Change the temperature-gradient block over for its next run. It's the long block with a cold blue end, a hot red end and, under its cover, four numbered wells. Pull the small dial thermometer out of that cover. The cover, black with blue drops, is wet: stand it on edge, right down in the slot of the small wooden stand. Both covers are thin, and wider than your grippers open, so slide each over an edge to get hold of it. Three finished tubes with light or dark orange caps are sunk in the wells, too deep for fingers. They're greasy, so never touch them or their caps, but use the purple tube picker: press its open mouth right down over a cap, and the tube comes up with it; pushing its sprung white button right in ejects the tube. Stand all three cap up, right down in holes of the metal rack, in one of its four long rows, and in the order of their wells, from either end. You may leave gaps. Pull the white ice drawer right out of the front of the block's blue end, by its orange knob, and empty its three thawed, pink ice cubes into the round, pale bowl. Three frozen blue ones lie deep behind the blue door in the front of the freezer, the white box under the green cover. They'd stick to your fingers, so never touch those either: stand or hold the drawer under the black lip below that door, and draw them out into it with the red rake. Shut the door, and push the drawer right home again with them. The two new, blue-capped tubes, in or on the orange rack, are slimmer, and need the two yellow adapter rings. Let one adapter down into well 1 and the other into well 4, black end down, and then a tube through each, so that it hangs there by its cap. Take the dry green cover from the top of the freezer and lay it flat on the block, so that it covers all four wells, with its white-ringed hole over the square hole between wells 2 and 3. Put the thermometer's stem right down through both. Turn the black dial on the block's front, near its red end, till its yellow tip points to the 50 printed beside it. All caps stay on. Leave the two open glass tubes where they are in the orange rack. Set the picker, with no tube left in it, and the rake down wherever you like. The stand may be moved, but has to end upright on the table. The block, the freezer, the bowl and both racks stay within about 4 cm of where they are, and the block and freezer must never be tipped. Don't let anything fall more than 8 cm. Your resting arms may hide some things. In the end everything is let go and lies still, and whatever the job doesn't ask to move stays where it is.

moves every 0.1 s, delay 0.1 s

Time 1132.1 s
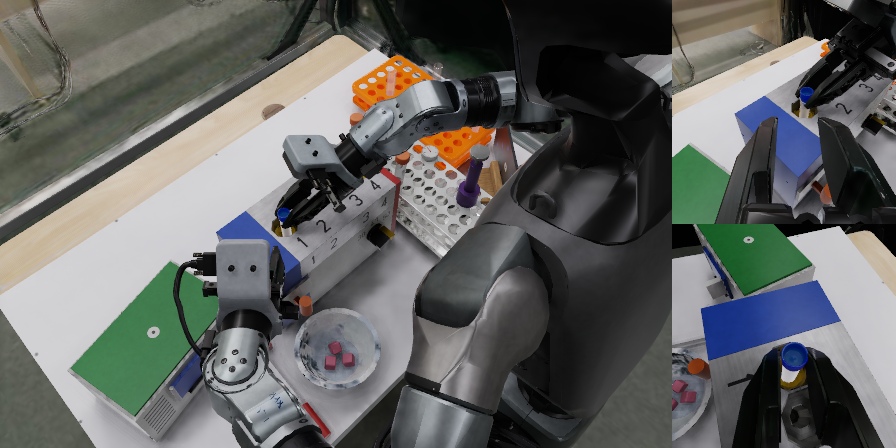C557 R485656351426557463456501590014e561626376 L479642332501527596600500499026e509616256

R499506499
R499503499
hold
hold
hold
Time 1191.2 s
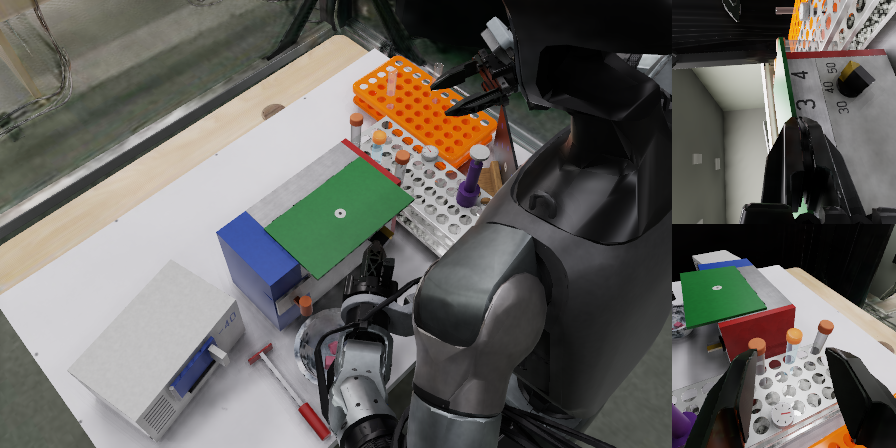C557 R539647395408524469469501595045e605619377 L514658344516520597497598480000e518629261

L495502502500503500500
L495501503500501499500
L494501504
L495501504
L496501505500497500500
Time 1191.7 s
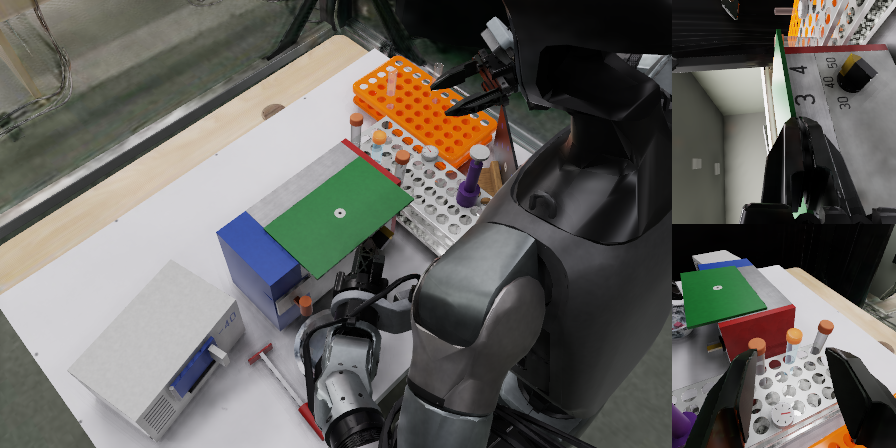C557 R539647395408524469469501595045e605619377 L512659345519520596497598480000e515630262

L495500506500496500500
L495499505500497500500
L495499506500498500500
L494498507501497500500
L495499506501497500500
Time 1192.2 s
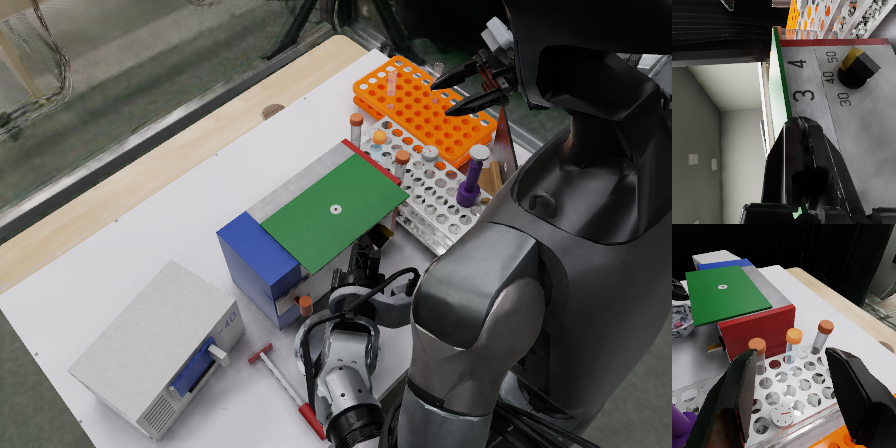C557 R539647395408524469469501595045e605619377 L511659347516521597499598479000e515631264

L494500505500497500500
L494500506500497500500
L494500506500497500500
L494500505500496500500
L493500506500496500500
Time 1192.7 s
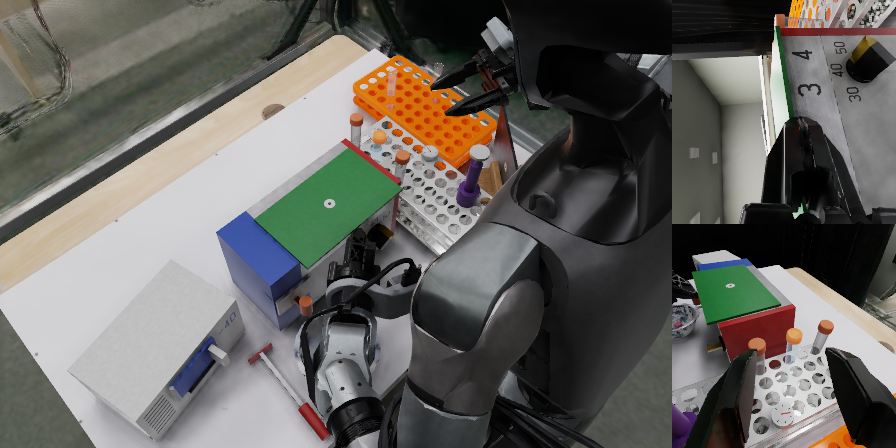C557 R539647395408524469469501595045e605619377 L509659349513521597499598479000e515633265

L494499505500497500500
L495499505
L496500504
L495500505501498500500
L495500505
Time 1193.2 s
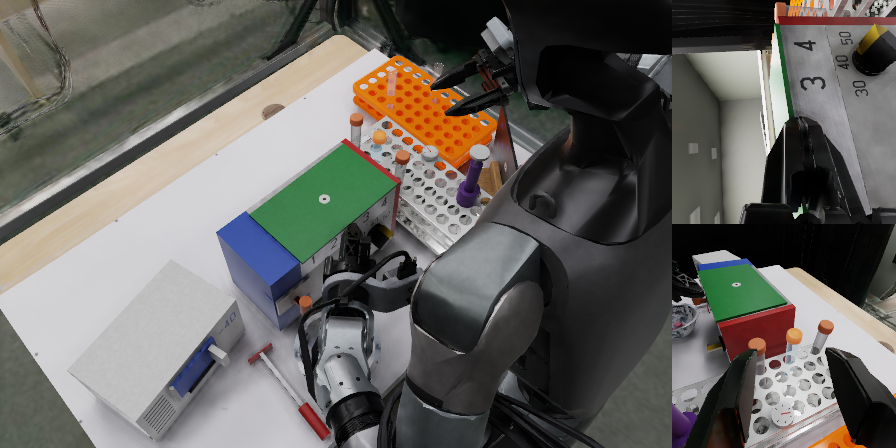C557 R539647395408524469469501595045e605619377 L507659351510521597500598479000e515634266

L495500505
L495499504500498500500
L495499504
L494498503500497501500
L494497503501497501500
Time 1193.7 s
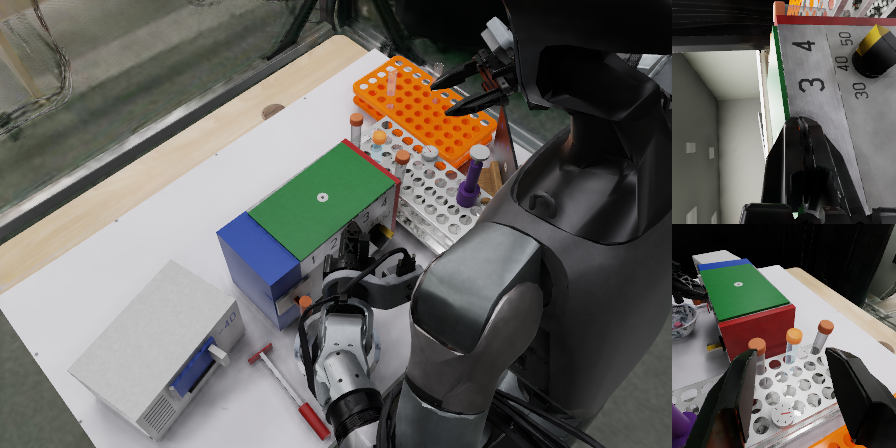C557 R539647395408524469469501595045e605619377 L507660352510521597501598478000e515635267

L494497503501498502500
L494496503502498502500
L500500500500500500500
hold
hold
hold
